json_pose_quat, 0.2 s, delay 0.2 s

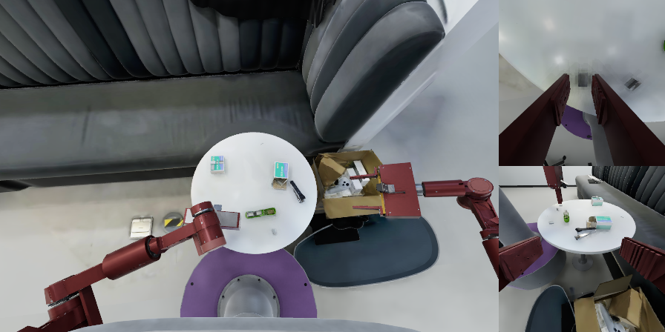R 404 -353 127, 7 88 -47, 100 -8 1, 92. L 310 108 30, -1 0 -100, -8 -100 0, 24. Base. Head 0 69. Camera 225 0 824, 36 0 -93, 0 -100 0
{"right": {"position": [0.404, -0.353, 0.127], "rotation": [0.347, -0.628, -0.584, -0.378], "gripper": 0.092}, "left": {"position": [0.310, 0.108, 0.030], "rotation": [0.000, 0.999, -0.039, -0.003], "gripper": 0.024}, "base": [0.000, 0.000, 0.000], "head": [0.001, 1.198]}

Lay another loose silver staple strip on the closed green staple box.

{"right": {"position": [0.405, -0.353, 0.127], "rotation": [0.347, -0.628, -0.585, -0.379]}, "left": {"position": [0.304, 0.106, 0.019], "rotation": [0.001, 0.999, -0.053, -0.003], "gripper": 0.023}}
